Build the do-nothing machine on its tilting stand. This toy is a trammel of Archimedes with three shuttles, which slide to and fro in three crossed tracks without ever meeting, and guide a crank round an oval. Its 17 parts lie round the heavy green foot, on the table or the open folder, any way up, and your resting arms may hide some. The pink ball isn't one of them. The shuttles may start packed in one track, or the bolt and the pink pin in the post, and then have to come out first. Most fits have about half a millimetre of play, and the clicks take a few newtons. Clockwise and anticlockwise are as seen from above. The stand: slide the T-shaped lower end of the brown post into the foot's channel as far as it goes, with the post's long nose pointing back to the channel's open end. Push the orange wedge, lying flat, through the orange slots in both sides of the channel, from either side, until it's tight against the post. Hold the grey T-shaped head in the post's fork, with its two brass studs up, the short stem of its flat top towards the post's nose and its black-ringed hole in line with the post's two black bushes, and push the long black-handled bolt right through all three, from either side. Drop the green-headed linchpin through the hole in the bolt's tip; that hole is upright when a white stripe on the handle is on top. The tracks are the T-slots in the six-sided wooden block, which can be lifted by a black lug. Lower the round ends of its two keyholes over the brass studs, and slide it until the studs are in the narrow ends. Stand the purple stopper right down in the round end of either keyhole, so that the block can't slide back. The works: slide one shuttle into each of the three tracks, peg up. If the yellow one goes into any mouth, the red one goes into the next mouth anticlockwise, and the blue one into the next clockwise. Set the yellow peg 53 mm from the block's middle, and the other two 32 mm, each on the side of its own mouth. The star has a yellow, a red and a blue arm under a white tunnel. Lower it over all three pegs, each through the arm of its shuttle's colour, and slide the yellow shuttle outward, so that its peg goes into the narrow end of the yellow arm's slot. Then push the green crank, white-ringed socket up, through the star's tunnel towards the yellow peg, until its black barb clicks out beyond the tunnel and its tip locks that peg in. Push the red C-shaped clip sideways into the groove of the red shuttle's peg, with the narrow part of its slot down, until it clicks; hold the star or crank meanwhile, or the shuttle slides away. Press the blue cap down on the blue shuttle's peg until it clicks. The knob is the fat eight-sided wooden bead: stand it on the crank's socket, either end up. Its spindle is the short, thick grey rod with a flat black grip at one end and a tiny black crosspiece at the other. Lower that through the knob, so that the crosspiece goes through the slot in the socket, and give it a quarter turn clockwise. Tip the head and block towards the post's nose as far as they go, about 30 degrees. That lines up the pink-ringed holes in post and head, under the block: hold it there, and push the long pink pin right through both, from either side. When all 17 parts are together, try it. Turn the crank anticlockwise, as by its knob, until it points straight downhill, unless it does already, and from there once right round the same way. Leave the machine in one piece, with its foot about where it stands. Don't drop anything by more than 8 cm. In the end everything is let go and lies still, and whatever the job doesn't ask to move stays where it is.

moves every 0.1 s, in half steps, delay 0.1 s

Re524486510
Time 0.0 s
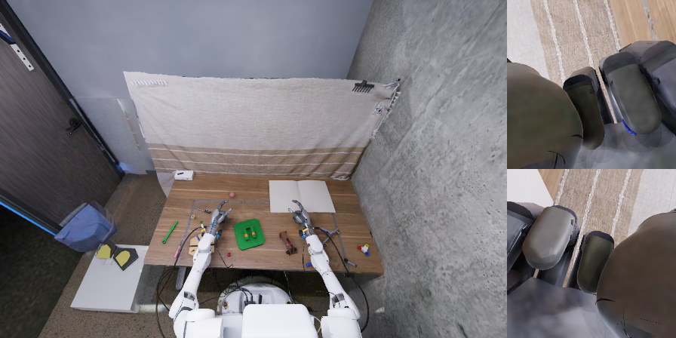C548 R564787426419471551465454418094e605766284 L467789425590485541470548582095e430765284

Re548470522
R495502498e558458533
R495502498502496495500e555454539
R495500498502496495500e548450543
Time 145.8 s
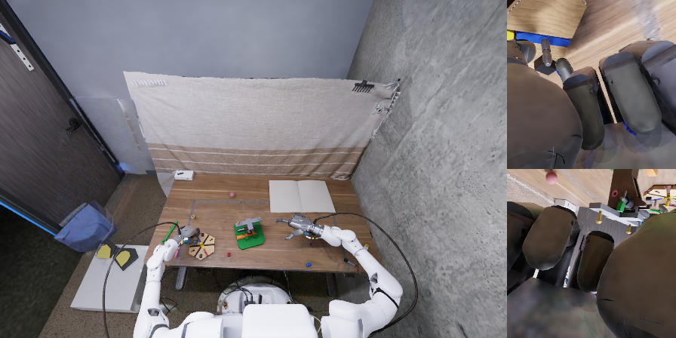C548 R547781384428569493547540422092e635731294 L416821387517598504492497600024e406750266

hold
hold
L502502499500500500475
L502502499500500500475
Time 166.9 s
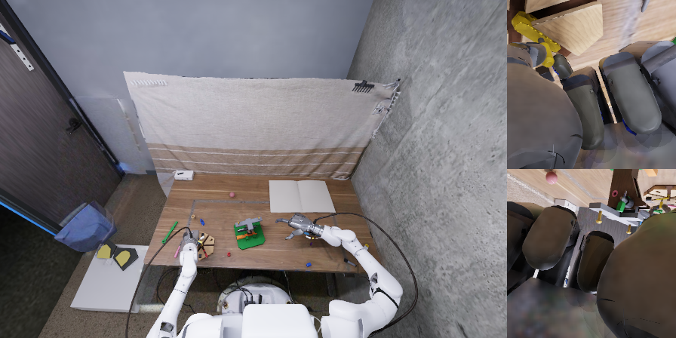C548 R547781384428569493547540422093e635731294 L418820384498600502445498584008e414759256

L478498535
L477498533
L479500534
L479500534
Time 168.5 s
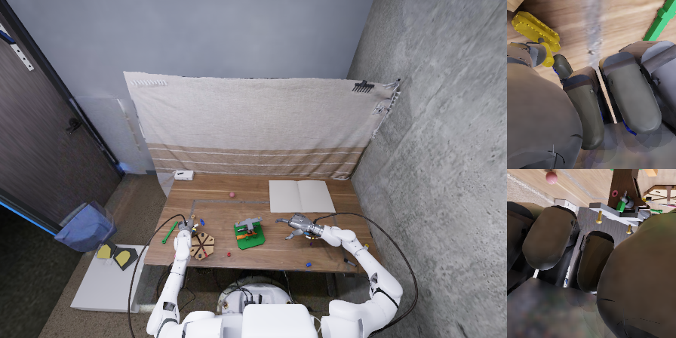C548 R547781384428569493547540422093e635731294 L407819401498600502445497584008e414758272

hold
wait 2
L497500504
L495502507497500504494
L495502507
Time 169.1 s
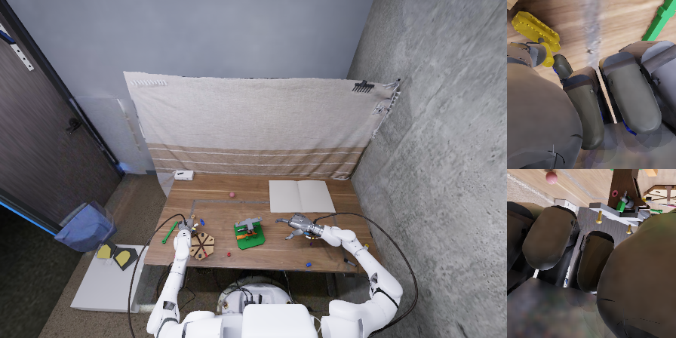C548 R547781384428569493547540422093e635731294 L407820401497600501445497584008e414757273

L496504505
L496506502
L498506501
hold
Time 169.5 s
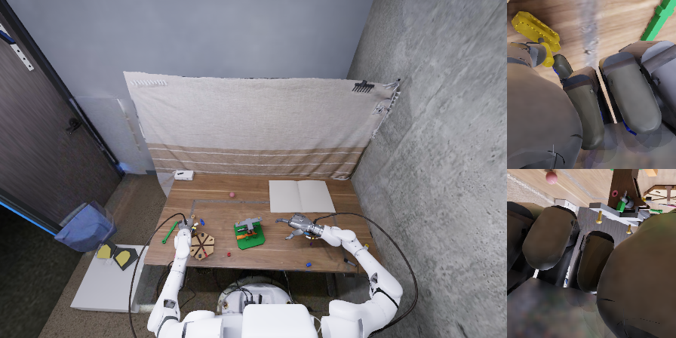C548 R547781384428569493547540422093e635731294 L406821402497600501445498584008e414757274

hold
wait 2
L502502499500500500525
L502502499500500500525
L500502500500500500517
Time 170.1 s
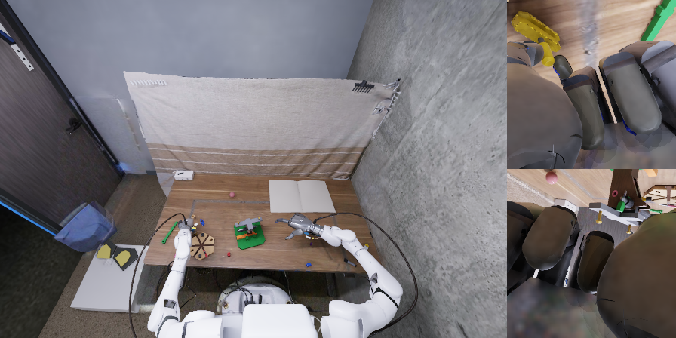C548 R547781384428569493547540422093e635731294 L406821402496600501445497584026e414757274

hold
hold
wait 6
L502476499
L503454496
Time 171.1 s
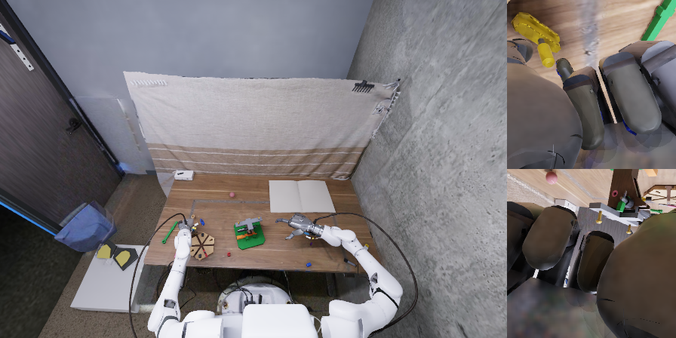C548 R547781384428569493547540422093e635731294 L407820401497600500445498584028e414757273

L505448484505500497528
L508456468508500494528
L517480443508500489515
L520488431509500486500
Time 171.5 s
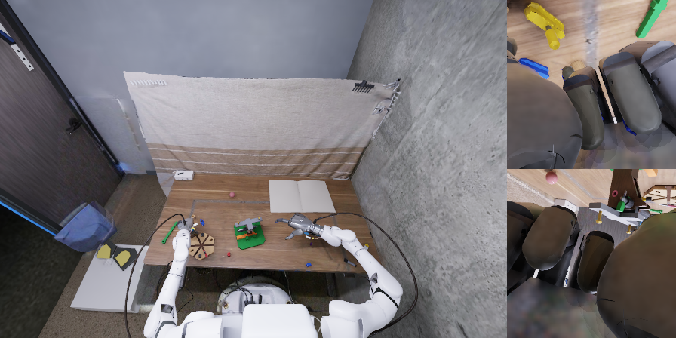C548 R547781384428569493547540422093e635731294 L410812396501600505446497584055e412757266

L518498436507500487500
L518500436507500487500
L522496431509500486500
L521498430507500487500e503490417
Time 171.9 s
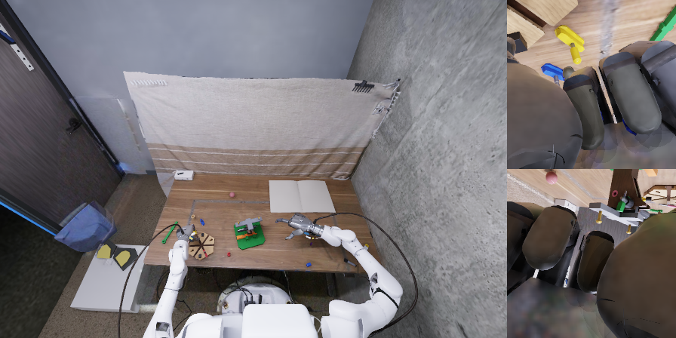C548 R547781384428569493547540422093e635731294 L415811384511599511446497584055e413757251

L521500430509500486500e506486418
L523498429509500486500
L521502430506500486500
L521500432507500487500
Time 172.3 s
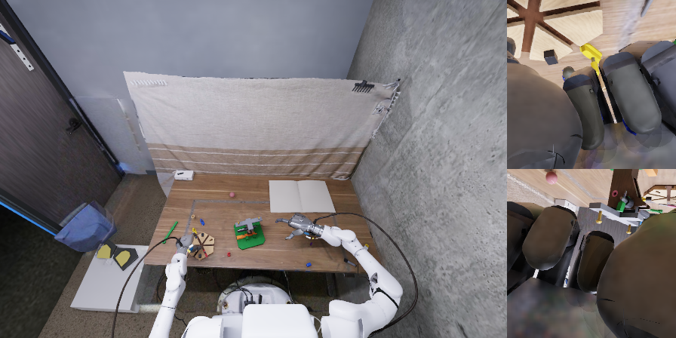C548 R547781384428569493547540422093e635731294 L420811371521596516446497584055e415755235

L518498436508500489500
L516500441507500487500
L510500456504500491500
L507498467503500494500
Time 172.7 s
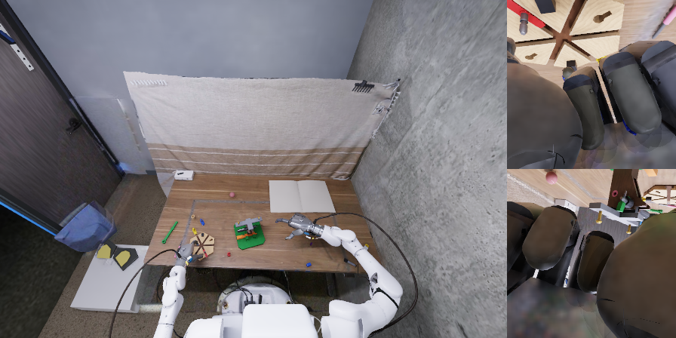C548 R547781384428569493547540422093e635731294 L424811361528594521446497584055e419753224

L508496473504500495500
L507498476503500496500
L505498479502500495500
L505496484
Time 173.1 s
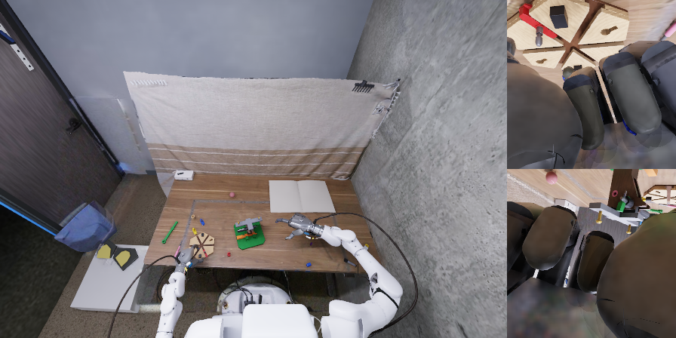C548 R547781384428569493547540422093e635731294 L426811356532592523446497584055e421752218

L501498486503500496500
L504498486
L503498485501498497500
L502498490
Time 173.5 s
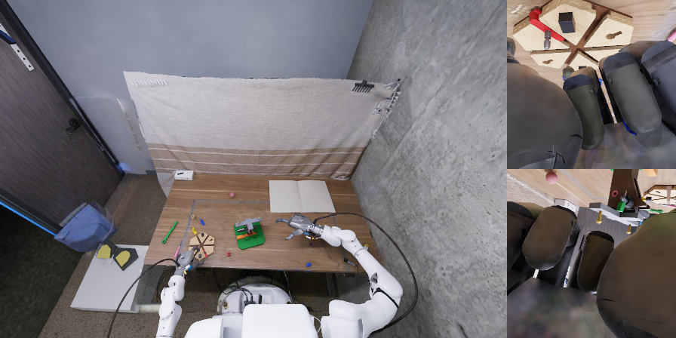C548 R547781384428569493547540422093e635731294 L427811353534591524446498584055e423751216

L500496496
L497496499
L498496501
hold
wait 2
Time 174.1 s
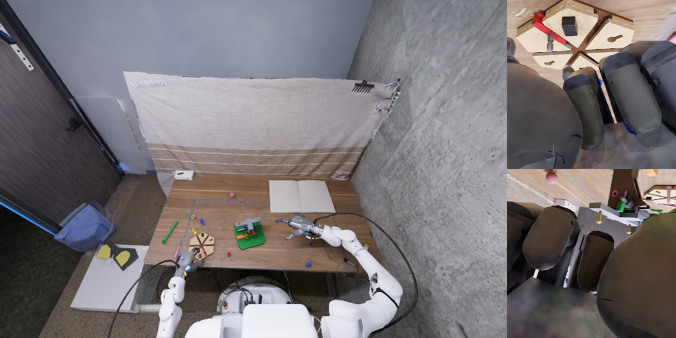C548 R547781384428569493547540422093e635731294 L427811353534591524446498584055e423750215

hold
hold
hold
L503510519502500499467
L506518540502500499467
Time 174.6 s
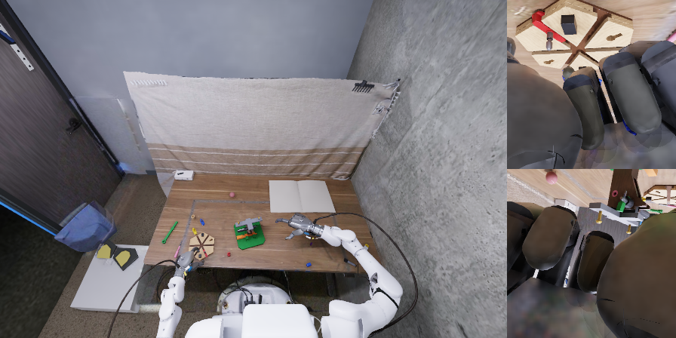C548 R547781384428569493547540422093e635731294 L427811354534591525445497584037e423752217

L509526547500500500487
L510524544
L510518531
L509518520
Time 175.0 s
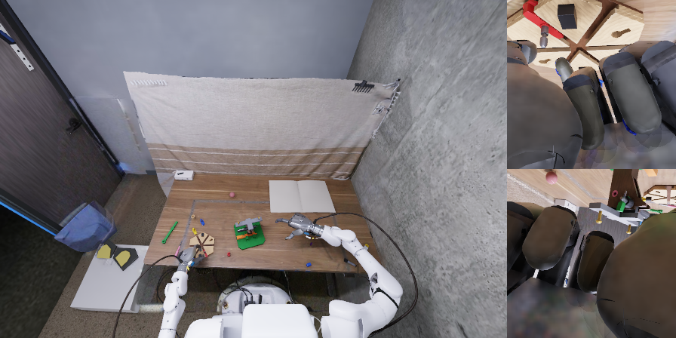C548 R547781384428569493547540422093e635731294 L428815362534591525445497584022e423755223

L508520514
L508522511
L506516508
L506514506
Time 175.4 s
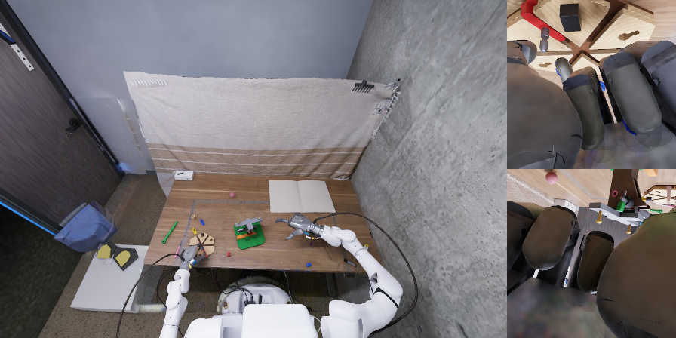C548 R547781384428569493547540422093e635731294 L429818364534590525445497584022e423757225

L506514503
L506516503
L505512502
L505512502
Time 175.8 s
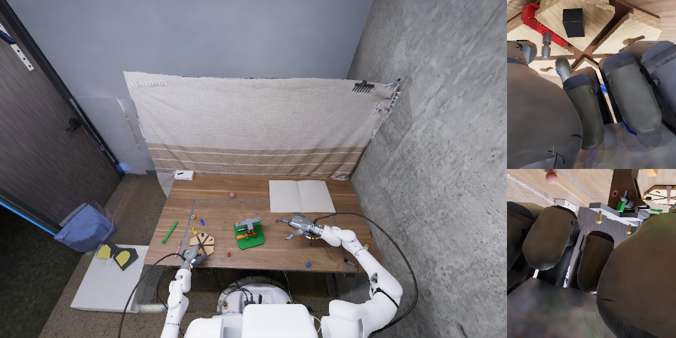C548 R547781384428569493547540422093e635731294 L430820365534591525445497584022e423758227

L505512502
L503510501
L503506501
hold
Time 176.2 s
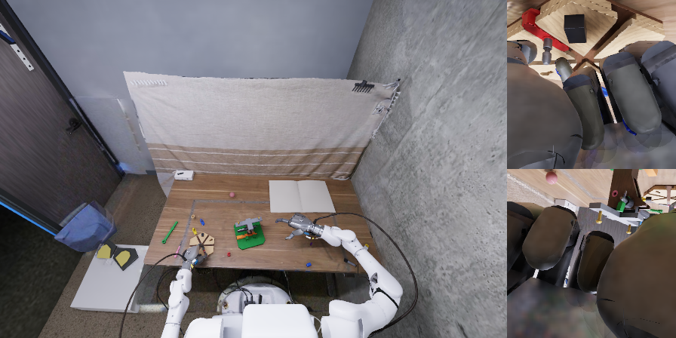C548 R547781384428569493547540422093e635731294 L430821365534591525445497584022e423758227

hold
hold
hold
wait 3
L500500500500500500477
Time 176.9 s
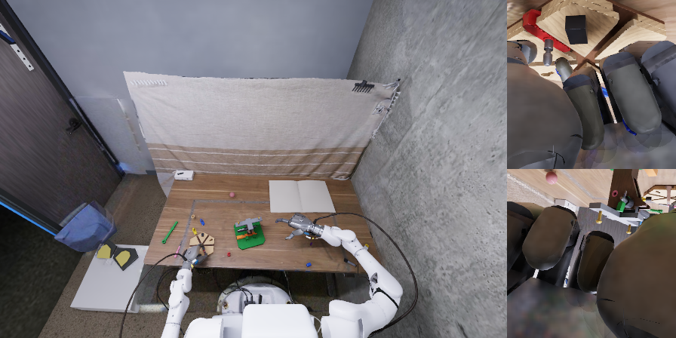C548 R547781384428569493547540422093e635731294 L430822365534591525445497584022e423759227

L500500500500500500477
hold
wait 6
L507500487
L515500476
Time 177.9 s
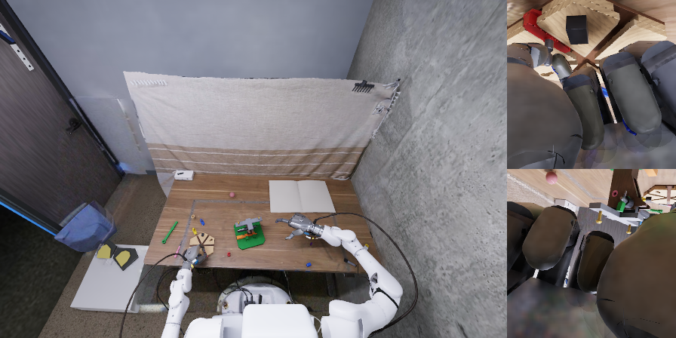C548 R547781384428569493547540422093e635731294 L431822364534591525445497584006e424758226

L520500469
L521500466
L520500469
L518500474
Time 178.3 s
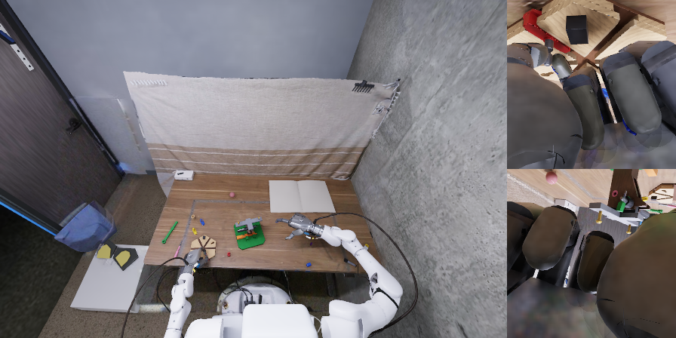C548 R547781384428569493547540422093e635731294 L434822359534591525445497584006e425757222

L514500479
L509500486
L506500490
L508500489
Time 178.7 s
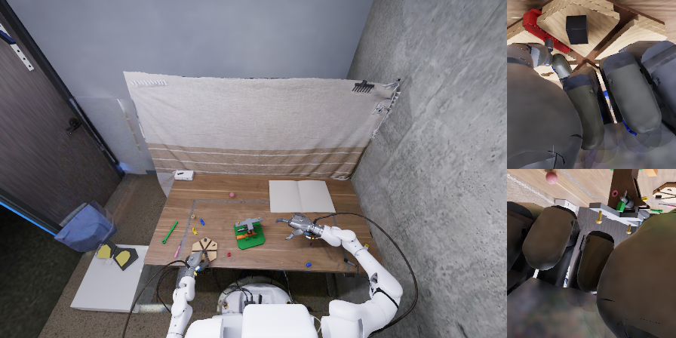C548 R547781384428569493547540422093e635731294 L436822356534591525446497584006e426756219

L510500485
L510500485
L509500486
L504500491
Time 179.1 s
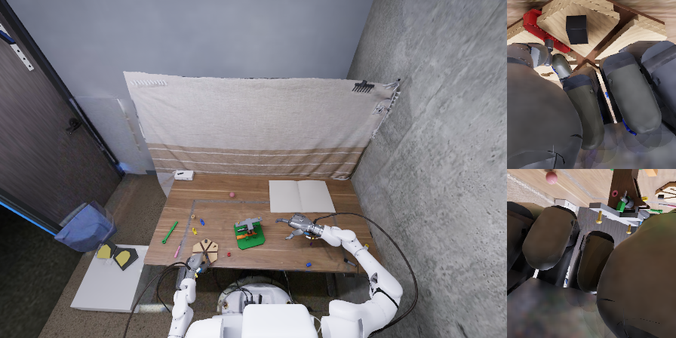C548 R547781384428569493547540422093e635731294 L438822354534591525446497584006e427755217

L503500496
hold
hold
L513494502
L523490506497500499497
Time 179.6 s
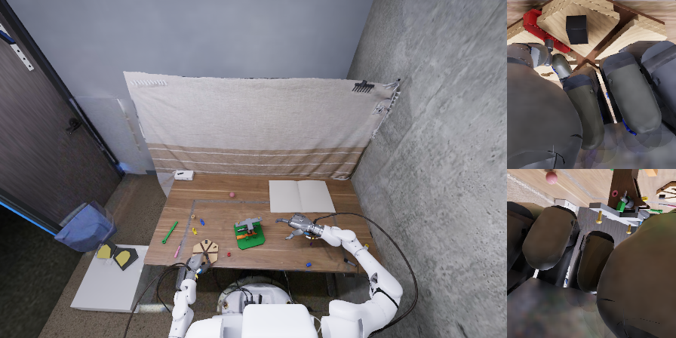C548 R547781384428569493547540422093e635731294 L438821353533591525445497584006e428755217

L527490508
L524492510
L520498508500500500497
L520498508
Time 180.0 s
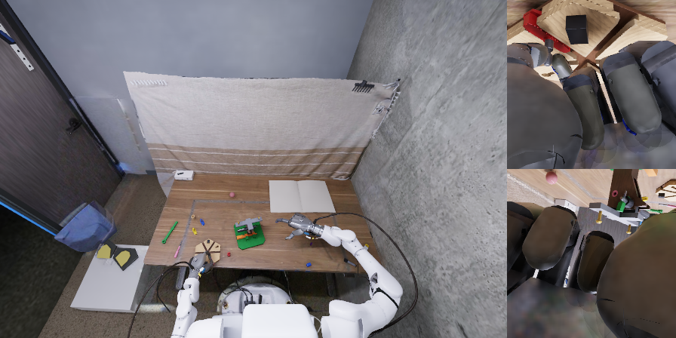C548 R547781384428569493547540422093e635731294 L443821354534591523445499584006e428756217

L515498508
L513502507500500500497
L509506504
L506508503
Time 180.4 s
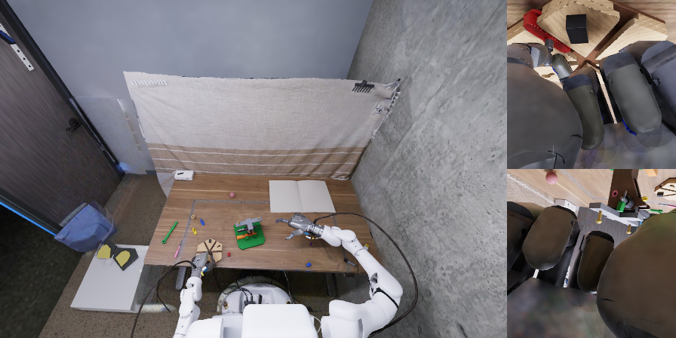C548 R547781384428569493547540422093e635731294 L445822355533591524445498584006e429757218

L504510500
L501510497
L500510496
L499510494
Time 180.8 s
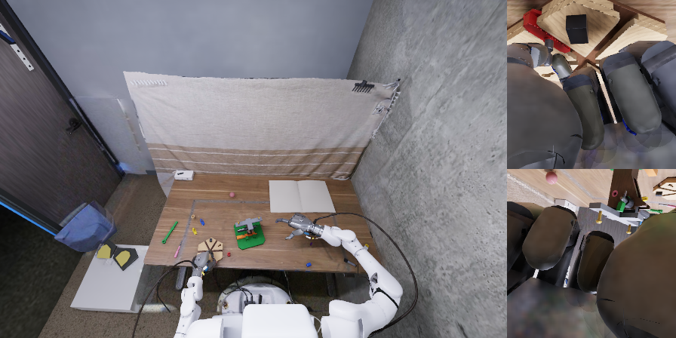C548 R547781384428569493547540422093e635731294 L445822356534591524445498584006e429758219

L499510494
L499510494
L499508494
L499508494
L499508494
L499508494
L499508494
L499508494
L499508494
L499508494
L499508494496500500525
L500508496496500500525
L501506497497500499516
L500494504
L500494504
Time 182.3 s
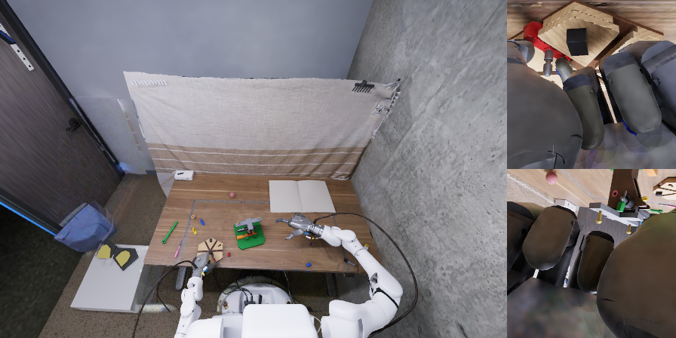C548 R547781384428569493547540422093e635731294 L446823355534591522445500584025e429758219

L499496503
L497496504
L499496503
hold
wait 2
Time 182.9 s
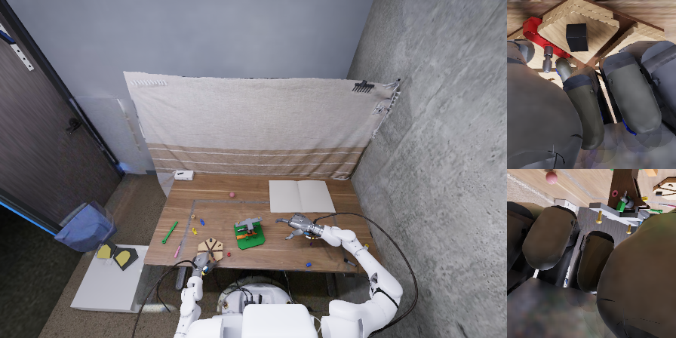C548 R547781384428569493547540422093e635731294 L445823355534591522445500584025e429758219

hold
L496494505500500500487
L491490509500500500487
L486490516500500500495
L483492523
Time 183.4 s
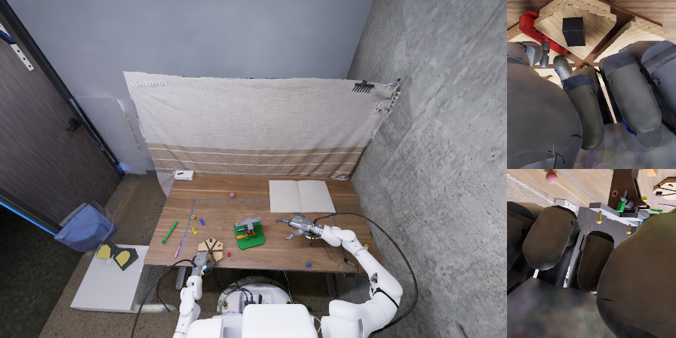C548 R547781384428569493547540422093e635731294 L444821357534591522445500584014e428758220

L478498530
L475500534
L474500536
L474500536
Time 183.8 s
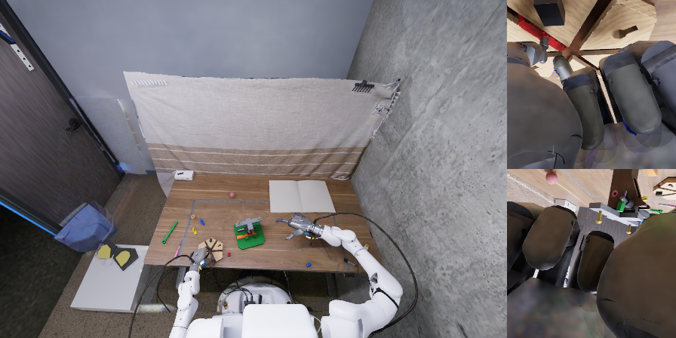C548 R547781384428569493547540422093e635731294 L440821363534591522445500584014e426760225

L474500536
L476502536
L476502536
L476500536
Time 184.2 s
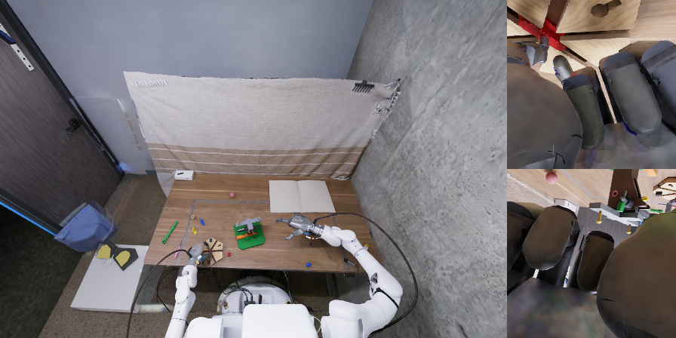C548 R547781384428569493547540422093e635731294 L436821370534591522445500584014e424761232

L474500536
L474500536
L477500533
L481502528
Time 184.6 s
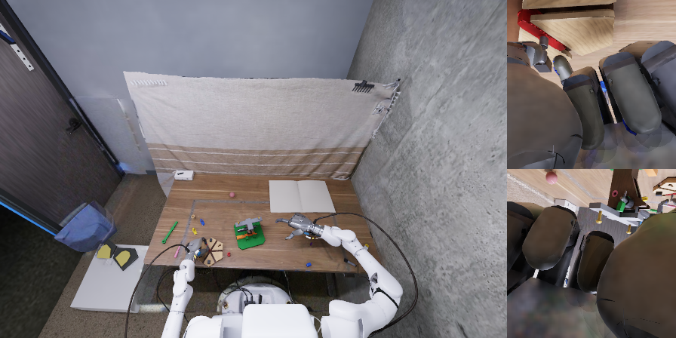C548 R547781384428569493547540422093e635731294 L431821376534591523445500584014e423762238

L485502524
L493504513
L496504509
L496504509
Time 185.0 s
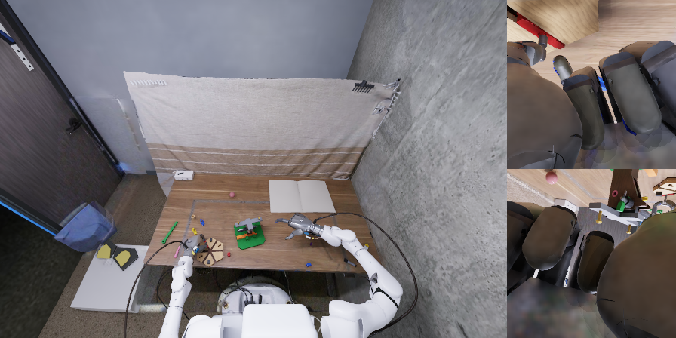C548 R547781384428569493547540422093e635731294 L429821380534591523445499584014e422763242

L492504511
L493504513
L494504510
L498504508
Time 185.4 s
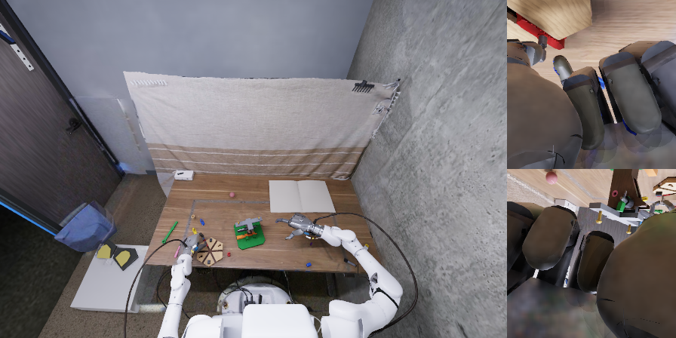C548 R547781384428569493547540422093e635731294 L427821382534591523445499584014e421763244

L499504503
L502504499
L502504499
L502504499
L502504499
L501504497
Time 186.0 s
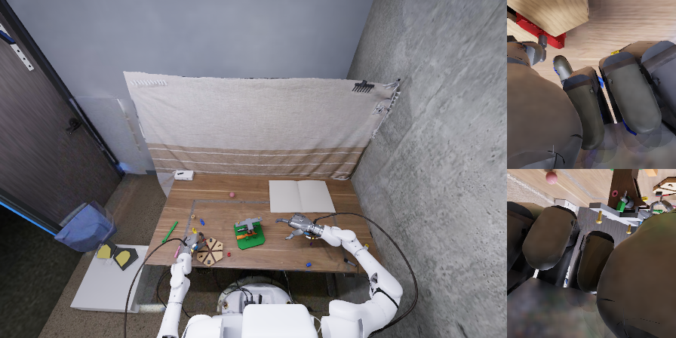C548 R547781384428569493547540422093e635731294 L427821383534591523445500584014e421763245

hold
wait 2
L504504500
L507504501
L505502502
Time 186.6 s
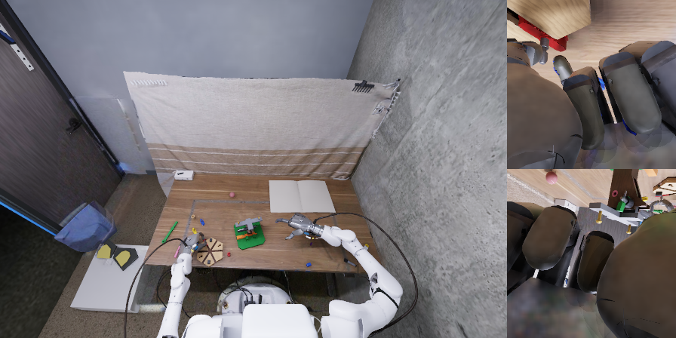C548 R547781384428569493547540422093e635731294 L428822383534591522446500584014e421763245

hold
hold
hold
L501498502500500500486
L501500502500500500486
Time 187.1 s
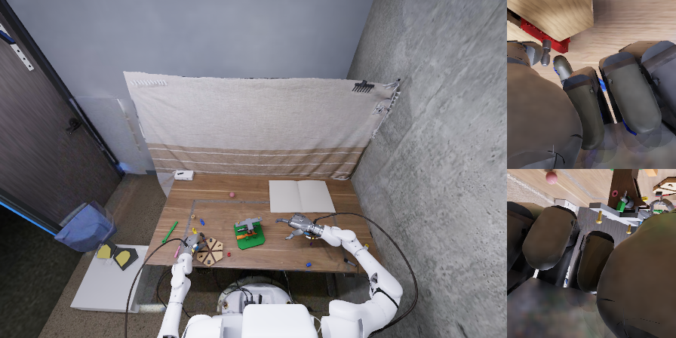C548 R547781384428569493547540422093e635731294 L428822383534591522445500584005e421763245

hold
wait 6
L493500508
L489500517
L484500522
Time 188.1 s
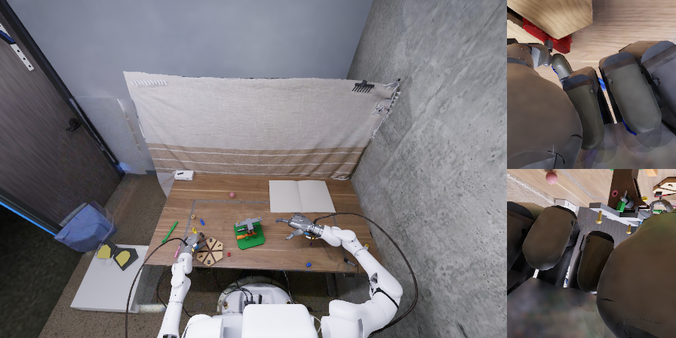C548 R547781384428569493547540422093e635731294 L427822385534591522445500584005e421763247

L485500524
L486500521
L489500517
L490500515
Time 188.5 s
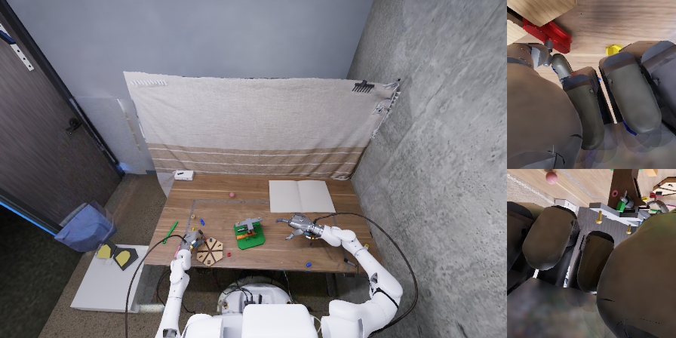C548 R547781384428569493547540422093e635731294 L424822389534591522445500584005e420763251

L491500514
L490500512
L492498511
L494498510
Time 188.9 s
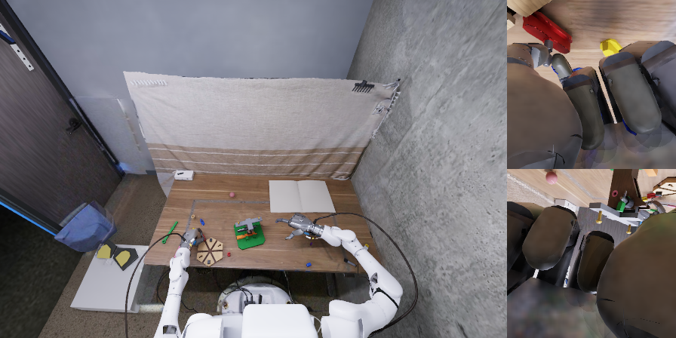C548 R547781384428569493547540422093e635731294 L422822391534591522445500584005e420763253

L497500506
hold
hold
hold
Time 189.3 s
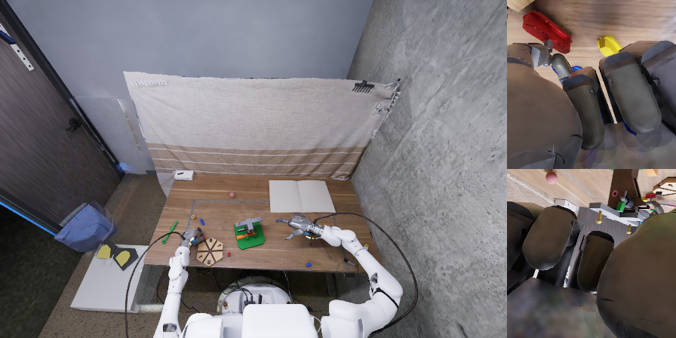C548 R547781384428569493547540422093e635731294 L422822392534591522445500584005e419763255

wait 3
L496502502
L496502505496500500497
L496504505
L498504505
L499506503
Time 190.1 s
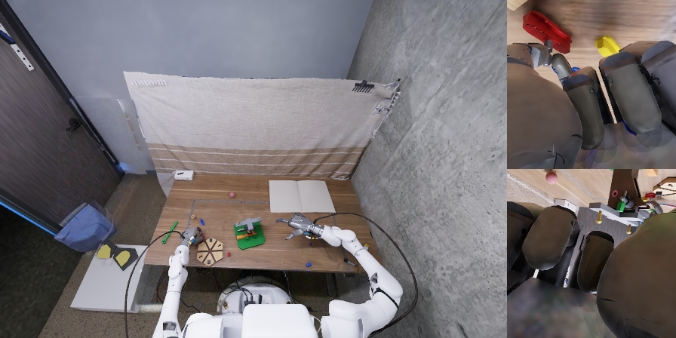C548 R547781384428569493547540422093e635731294 L421823393534592520445502584005e419763256

hold
hold
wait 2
L500500500500500500525
L500500500500500500525
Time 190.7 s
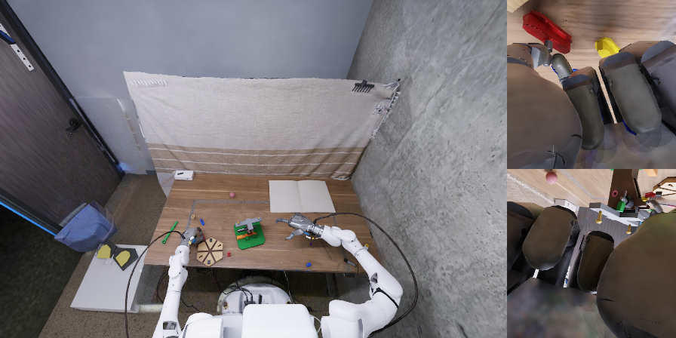C548 R547781384428569493547540422093e635731294 L421823393534592520445502584010e419763256

L500500500500500500516
hold
hold
hold
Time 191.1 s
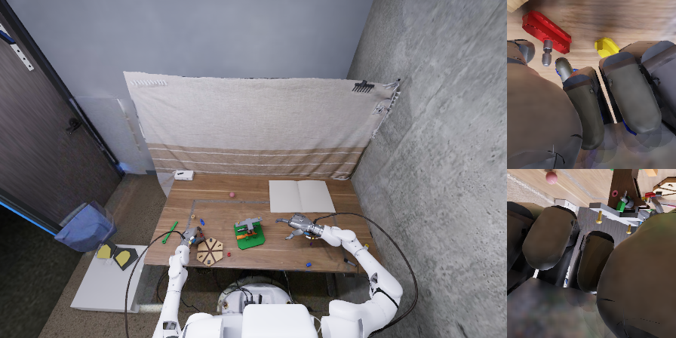C548 R547781384428569493547540422093e636730293 L421823393534592520445502584025e419763256

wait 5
R486498499505506493500 L498478496
R471496497511510487500 L494456494
R458494486516512483500 L497450477502506504532
R457498482516516478500 L499458460501510506531
R455498479515514481500 L506478438499516507516
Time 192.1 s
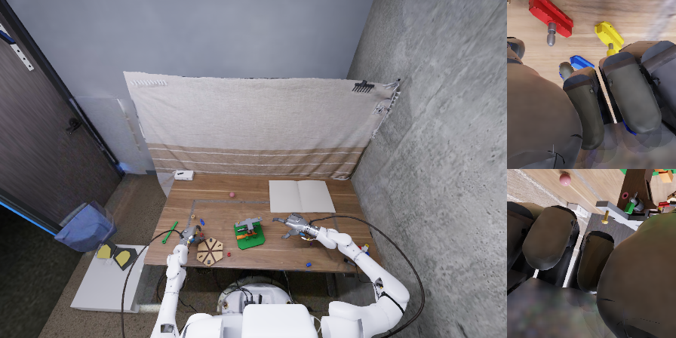C548 R540780385437578508544543421093e639728288 L422815389533592519449501586053e417761251

R456498478513512482500 L510488429500518509500
R464500483510510485500 L507496433498516510500
R466496487511510487500e497520481 L509498432498516510500
R465496489513512486500e492530481 L510496429498518510500
